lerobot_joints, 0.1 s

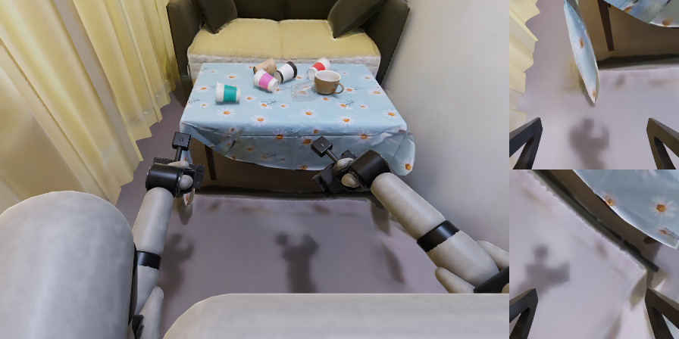R joints -7 29 -23 -111 -5 60 -15, 582 -168 -18, 61 8 -79, 53 -78 33, 89. L joints 6 17 1 -114 1 55 -2, 588 277 -9, 74 12 -66, -3 -98 -22, 89. Torso joints 320. Base. Camera 64 59 534, 70 0 -71, 0 -100 0
{"right_j1.pos": -7.4, "right_j2.pos": 29.0, "right_j3.pos": -23.1, "right_j4.pos": -111.0, "right_j5.pos": -5.1, "right_j6.pos": 60.1, "right_j7.pos": -15.1, "right_grip.pos": 99, "left_j1.pos": 5.9, "left_j2.pos": 17.3, "left_j3.pos": 1.0, "left_j4.pos": -113.7, "left_j5.pos": 1.3, "left_j6.pos": 55.4, "left_j7.pos": -1.7, "left_grip.pos": 99, "t1.pos": 320.0, "forward.pos": 0.0, "left.pos": 0.0, "turn_left.pos": 0.0}

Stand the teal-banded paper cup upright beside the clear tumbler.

{"right_j1.pos": -13.7, "right_j2.pos": 31.0, "right_j3.pos": -29.7, "right_j4.pos": -111.1, "right_j5.pos": -6.3, "right_j6.pos": 62.4, "right_j7.pos": -20.0, "right_grip.pos": 99, "left_j1.pos": 5.8, "left_j2.pos": 17.3, "left_j3.pos": 1.2, "left_j4.pos": -116.7, "left_j5.pos": 1.6, "left_j6.pos": 58.8, "left_j7.pos": -1.7, "left_grip.pos": 100, "t1.pos": 320.0, "forward.pos": 0.0, "left.pos": 0.0, "turn_left.pos": 0.0}
